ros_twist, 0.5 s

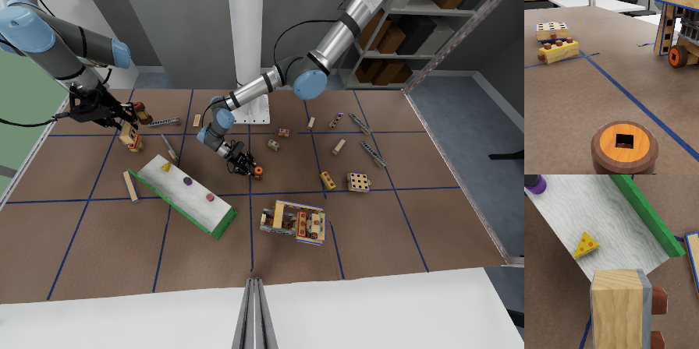R 417 -455 312, 0 0 -100, 30 -95 0, 44. L 487 20 44, 42 76 -50, 88 -48 1, 42. Camera 857 1 809, -41 7 -91, 6 100 5

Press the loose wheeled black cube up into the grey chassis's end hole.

right_twist: {linear: {x: 0.000, y: 0.000, z: 0.000}, angular: {x: 0.00, y: 0.00, z: 0.00}}
right_gripper: {position: 0.004}
left_twist: {linear: {x: 0.002, y: 0.004, z: -0.001}, angular: {x: 0.00, y: 0.00, z: 0.00}}
left_gripper: {position: 0.039}
